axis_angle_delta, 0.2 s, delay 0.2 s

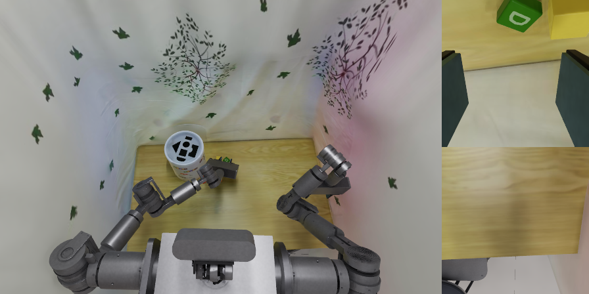R 319 -411 231, 0 -1 -100, 2 -100 1, 82. L 535 -17 89, 70 -16 -70, 21 98 -1, 46. Camera -19 -18 1266, 48 2 -88, 3 -100 -1

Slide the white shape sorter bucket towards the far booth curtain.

right rotation: 0.94 -0.26 0.19 0.1
left position: 1.9 2.6 -1.5; rotation: 0.13 0.02 0.99 1.5; gripper: 4.5
